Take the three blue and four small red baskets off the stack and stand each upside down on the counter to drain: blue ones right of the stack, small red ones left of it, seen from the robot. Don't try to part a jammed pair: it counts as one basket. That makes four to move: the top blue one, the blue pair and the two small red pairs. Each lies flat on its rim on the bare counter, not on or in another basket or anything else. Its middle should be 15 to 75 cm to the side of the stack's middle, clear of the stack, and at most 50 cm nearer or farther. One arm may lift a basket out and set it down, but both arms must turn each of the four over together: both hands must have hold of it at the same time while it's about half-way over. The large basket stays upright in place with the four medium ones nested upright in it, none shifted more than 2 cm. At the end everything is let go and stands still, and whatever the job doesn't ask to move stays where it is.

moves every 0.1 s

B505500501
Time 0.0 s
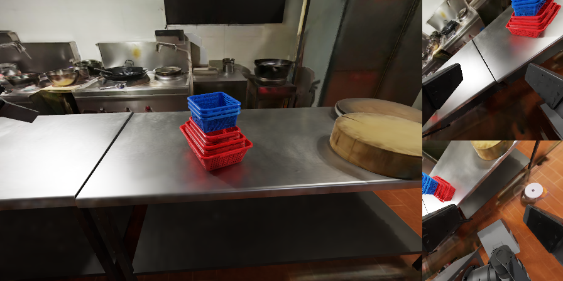C531 R622520279502584553577533446086e638506199 L407533347506563578582541460086e366538304 E500530

L501498500 B510500501
L501498500 B515499501
B518499501
B519499502
B519499502
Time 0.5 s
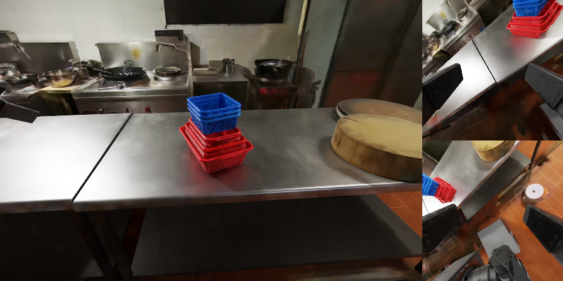C530 R620521282500584554579533448086e638507202 L403534342503563578583541463086e364539297 E500530

B519499502
B519499502
B519499502
B519499502
B519498501
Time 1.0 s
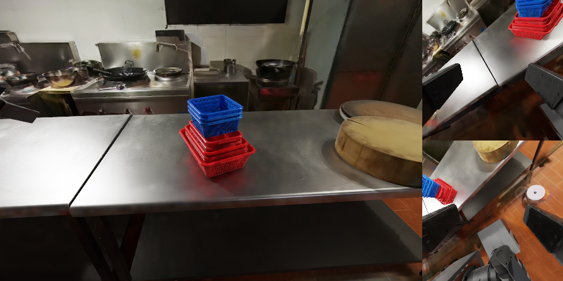C531 R622517280501584554578533446086e638502200 L406530346505563578582541461086e366535302 E500530

B519498501
B519498502
B519498502
B519499502
B519499502
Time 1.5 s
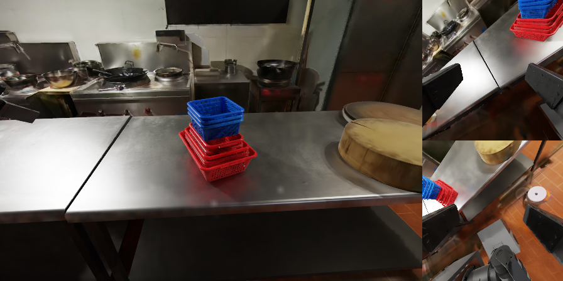C531 R618516279501584554578533447086e635501199 L401529343504563578583541462086e361534298 E500530

B519498502
B519498502
B519498502
B519498502
B519499502
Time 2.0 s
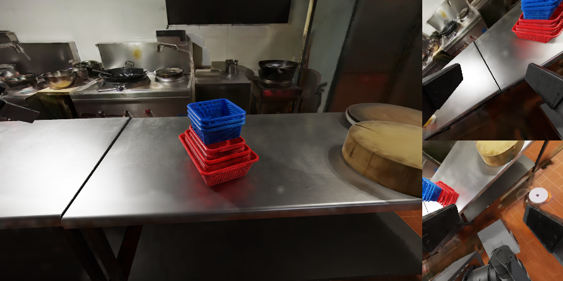C531 R621519280501584554578533447086e638504200 L405532345505563578583541462086e365537300 E500530

B519499502
B520499502
B520498502
B520498502
B519498501
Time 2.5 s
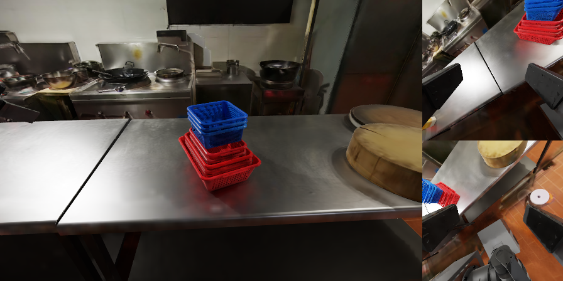C531 R625522280501584554578533447086e641507200 L409535345505563578583541462086e369540300 E500530

B519498501
B519499502
B519499502
B519499502
B519499502
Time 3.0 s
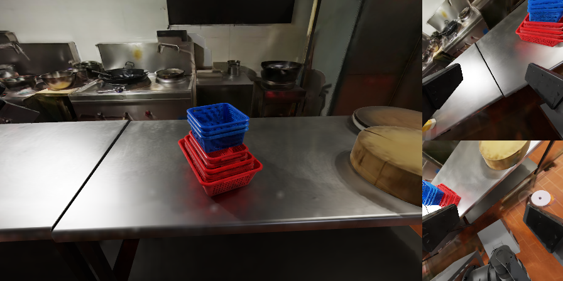C531 R622524278501584554578533447086e639510198 L406537343505563578583541462086e366542298 E500530

B519499502
B519499502
B519498502
B519498502
B519498501
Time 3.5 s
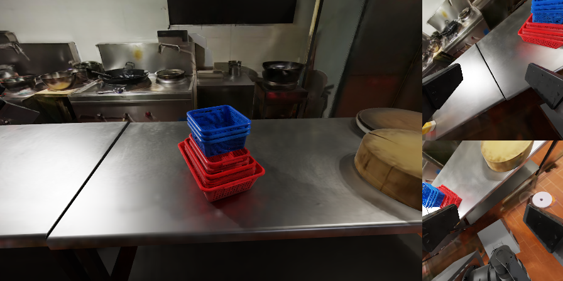C531 R623522280501584554578533447086e640508200 L406535343504563578583541462086e367541298 E500530

B519499502
B519499502
B519499502
B519499502
B519499502
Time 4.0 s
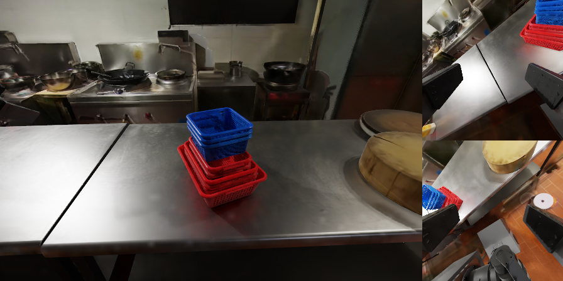C530 R621522279501584554578533447086e637508199 L404535344505563578583541462086e365541299 E500530

B519499502
B519499502
B519499502
B519499502
B519499501
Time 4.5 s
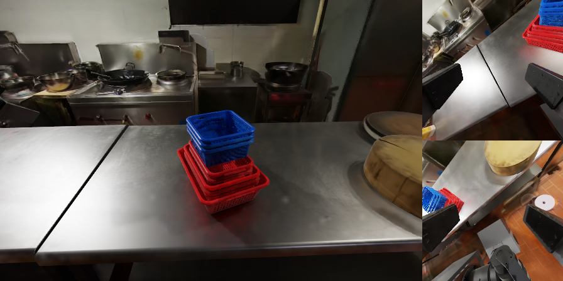C531 R621518280501584553578533446086e637504200 L406532347505563578582541461086e365537302 E500530

B519499502
B519499502
B519499502
B519499502
B519499502
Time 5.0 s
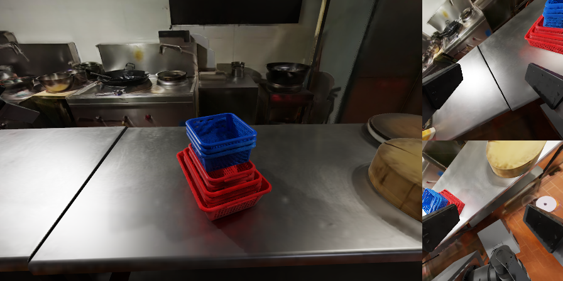C531 R623523282501584554578533447086e640508202 L407536347505563578583541462086e367541302 E500530

B519499502
B519499502
B519499502
B519499502
B519499501
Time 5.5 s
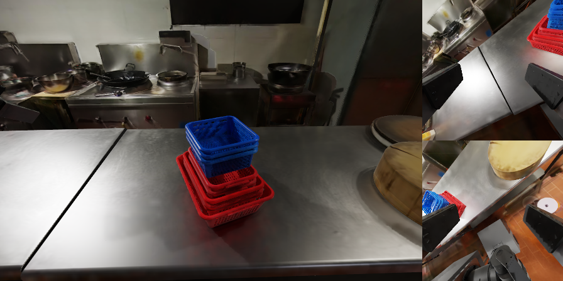C531 R620520277502584553577533446086e636506197 L405533344506563578582541461086e364539300 E500530

B519499502
B519500502
B519500502
B519500502
B519500502
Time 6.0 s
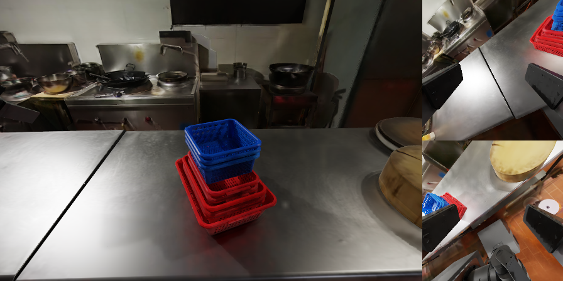C531 R619524275501584553578533446086e635510195 L403538341505563578582541461086e363543297 E500530

B520500502
B520500502
B520500502
B519500502
B519500501
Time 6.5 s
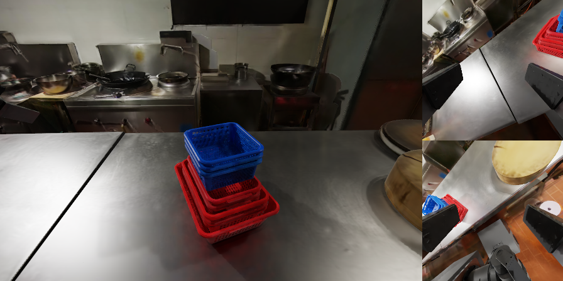C531 R620521280501584554578533447086e637507200 L404534345505563578583541461086e364540300 E500530

B519500501
B519501502
B519501502
B519501502
B519501502
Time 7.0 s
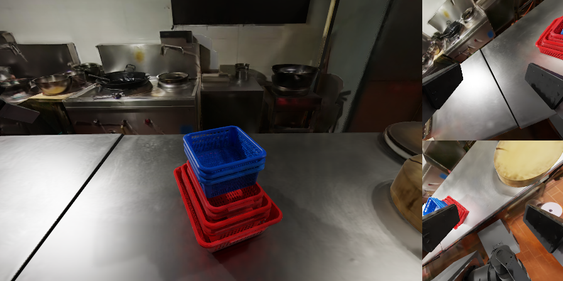C531 R621522279501584554578533447086e638508199 L405535345505563578582541461086e365541300 E500530

B519501502
B519501502
B519500502
B519500502
B519500502
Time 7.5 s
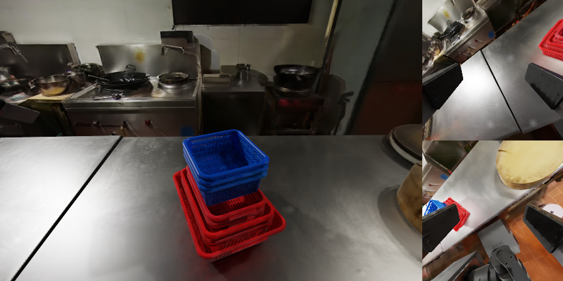C531 R619524277501584553578533446086e635510197 L403537343505563578582541461086e363543299 E500530

B519501502
B519501502
B519501502
B519501501
B520501501
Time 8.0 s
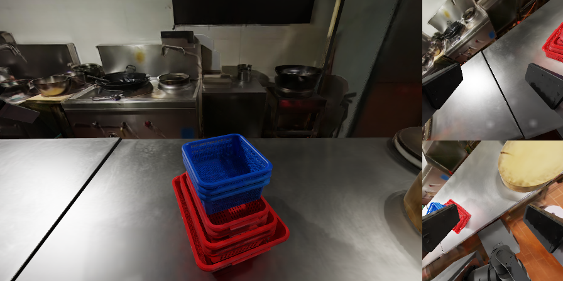C531 R622521278501584553578533446086e638507197 L406534344505563578582541461086e366540299 E500530

B520501502
B515501502
B509501501
hold
hold
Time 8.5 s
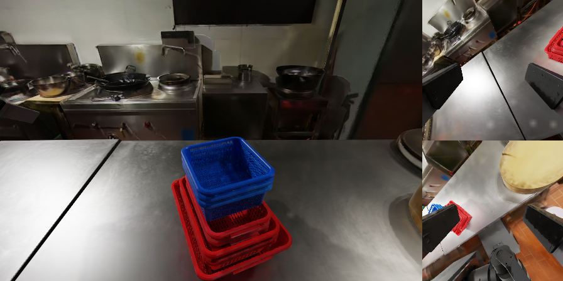C531 R620520273502584553577533445086e635505192 L405533341506563578582541460086e364538297 E500530

hold
R500494500e500493500 L500493500e500493500
R500487500e500486500 L500486500e500486500
R500484500e502482498 L500484499e499484501
R500481500e502480499 L500482500e499481501
R500482500e501481499 L500482500e500482501
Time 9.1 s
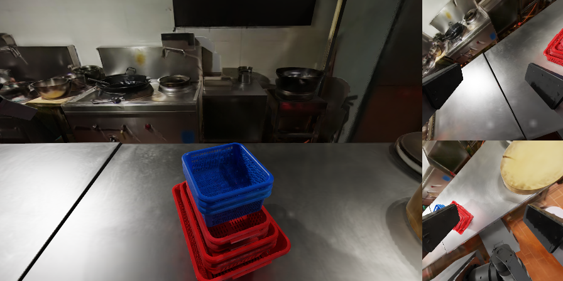C531 R621520278501585553577533446086e637506198 L405533344506563578582541461086e365538299 E500530

R500484500e502481497 L500483500e500483502
R500481500e502479498 L500482500e499481501
R500483500e502482499 L500483500e499483500
R500492500e503488497 L500491500e499490502
R500495500e502493498 L500497500e499495501
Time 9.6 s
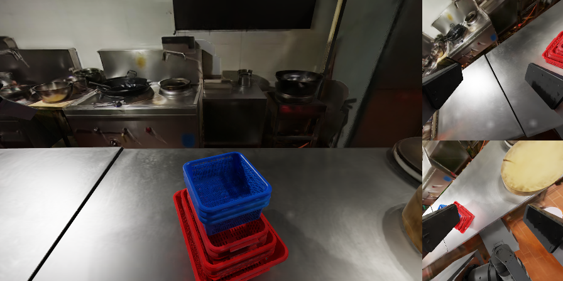C530 R618520278502585553577532446086e634506198 L403533346506563578582541461086e363539301 E500530

Re502497498 Le499499501
Re502497498 Le500499501
Re502497498 Le500498501
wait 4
L506502500499499498500
L512504500498497497500
L525510500496494495495
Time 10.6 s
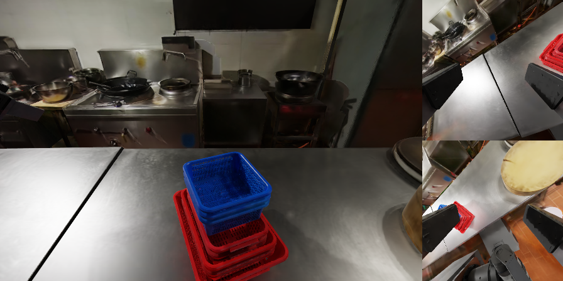C530 R619520278502585553577532446086e634506198 L406534346506563577584538462086e365538302 E500530

L536515500494491491495e515486504
L547521499491489489484e522482505
L554522497489487489485
L557524496488487489482
L557524496488487489485e540487508
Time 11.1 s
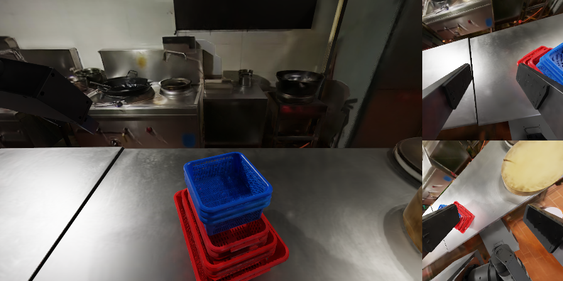C530 R619520278502585553577532446086e634506198 L435547344503577563598511482059e385532308 E500530

L557524495487486490482e540485504
L557523494487486491485
L558524493486486491483
L557524492485486491486
L557523491484486491495
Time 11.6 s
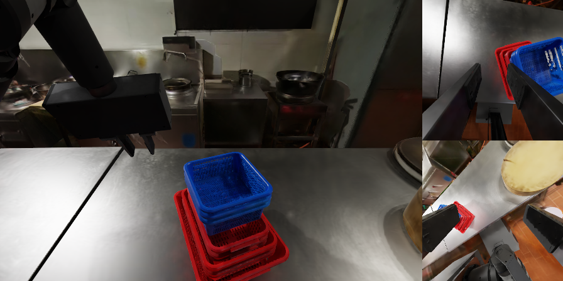C530 R619520278502585553577532446086e634506198 L465560339504591541599492510033e409529309 E500530

L556523490483486492500
L547520492486489494500
L539516493488491495500
L526510495492493496500
L516506497496496498500
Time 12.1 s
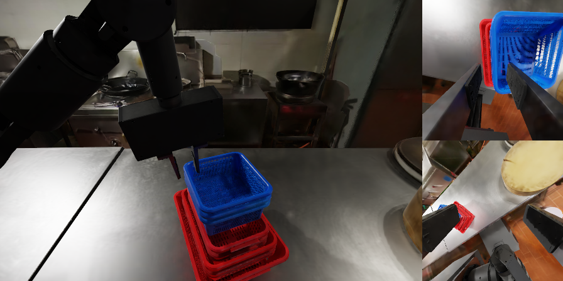C530 R619520278502585553577532446086e634506198 L486569335507598521595487530033e427531305 E500530

L507502499
hold
hold
hold
L501506500
L501513501
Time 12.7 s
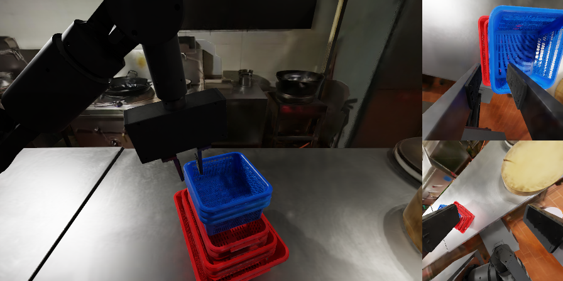C530 R619520278502585553577532446086e634506198 L488571334507598519594487531033e428533305 E500530

L502523502
L504530503
L503526503
L501520503499500499500e499520507
L501511502500500499468e501515504
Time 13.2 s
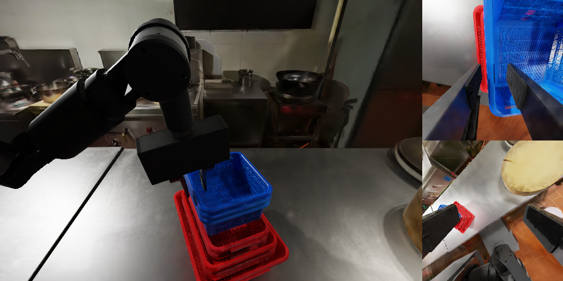C530 R619520278502585553577532446086e634506198 L489584336508598519594487531021e427542309 E500530

L500504501500500500468
L500501501500501500491
L500500500500500500491
L500500500500500500491
hold
R494500505501499500500 L500493500
R489500510502499499500 L500488500
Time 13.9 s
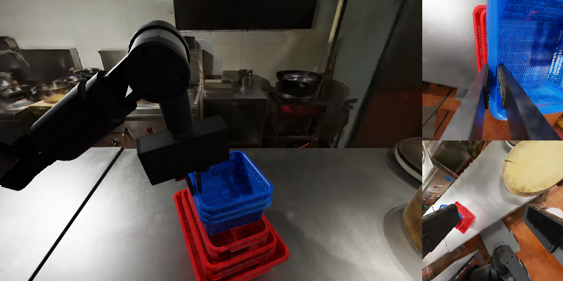C530 R617520280502584554578533447086e633506199 L489583336508598519594486531010e427542309 E500530

R476501521505497498493 L500476501
R465502531508495498493 L500465501
R457502538510494498485 L504463507501500495492
R451501542510494498486 L506465513501499490492
R450501543510494497482 L510473522501498484492
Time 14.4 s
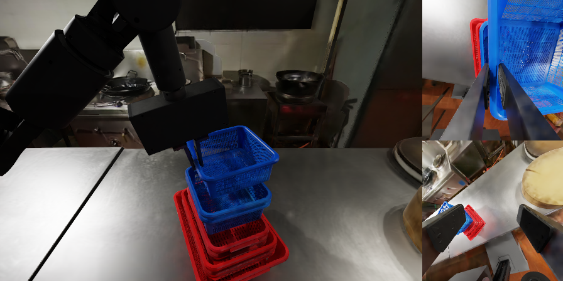C530 R596521300499574567584537460064e628501202 L491566340518596520592476532010e428534306 E500530

R449501543511494497485 L513479530502498479492
R448501543510493497482 L514483536502498475492
R449500543510493497485 L515485539502498474492
R449500542510494497489 L515486540502498473492
R448499542510494497493 L515486540502498473492
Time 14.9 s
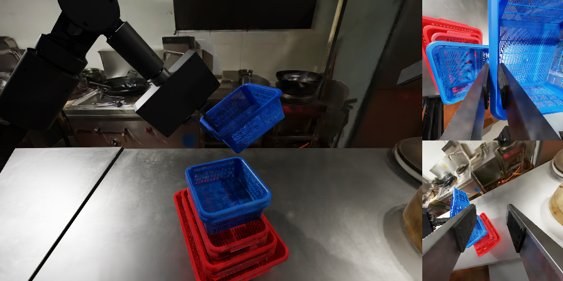C530 R569521325494559581590539478037e613491211 L501557360560576523569436534010e415543313 E500530

R448499542510494497500 L515486540502498473492
R448499542510493497500 L515486539502498473492
R448498541510493497500 L514488539501498474492
R448498541509494497500 L514487538501498474492
R447498541509494497500 L511489531501498478492
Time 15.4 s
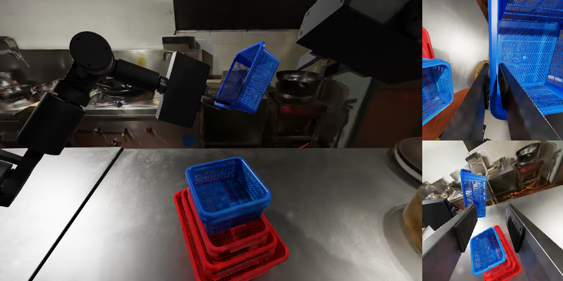C530 R541519349487544589593536496036e591486225 L510550380589538526529410534010e410559316 E500530

R447498540510494498500 L509491524501498483492
R454498534508494498500 L506494515501499490492
R461498529507495497500 L503497507500500495492
R473498520505497498500 L502499502
R484499511502498499500
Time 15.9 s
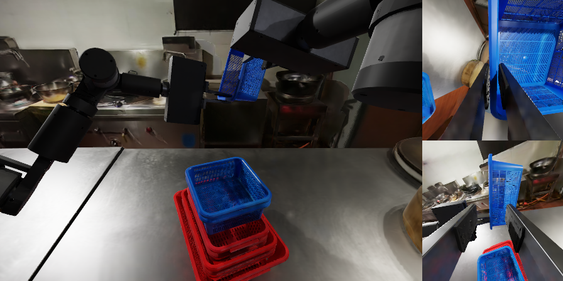C530 R521518365481533592594532509036e572488236 L512547387593525528515407534010e411563315 E500530

R493499505
hold
hold
hold
R499502505
R497505509
